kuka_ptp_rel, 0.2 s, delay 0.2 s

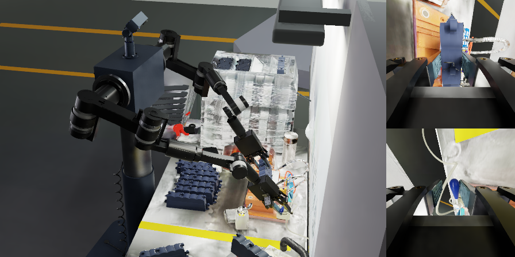R joints -20 95 -18 84 33 111, 786 -100 110, 56 27 -78, -82 6 -56, 34. L joints 10 105 -36 130 -80 18, 644 112 165, 45 26 -85, 84 21 51, 34. Torso joints 332. Base. Head 8 45. Camera 990 -1755 1425, -30 82 -49, 94 35 0

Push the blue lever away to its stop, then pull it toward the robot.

R: PTP_REL {A1 -0.25, A2 0.09, A3 -0.02, A4 -0.56, A5 -1.01, A6 0.25}
R: GRIP(34.1)
L: GRIP(28.7)
